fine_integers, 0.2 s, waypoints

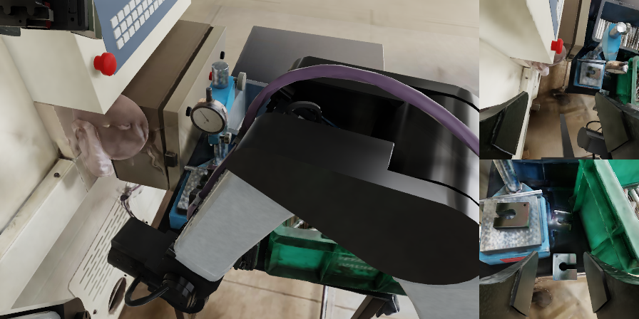R 257 53 106, 91 -27 -31, -28 -96 3, 58. L 275 257 427, 82 -1 -58, 1 -100 2, 87. Camera -78 37 617, 68 3 -73, 8 -100 3
25697,5283,10576,23848,-3180,17155,5772,27503,25684,42690,27744,279,14384,8700

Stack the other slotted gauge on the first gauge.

25020,4856,6486,22969,-3765,18740,6412,27510,25666,42717,27734,267,14398,8700
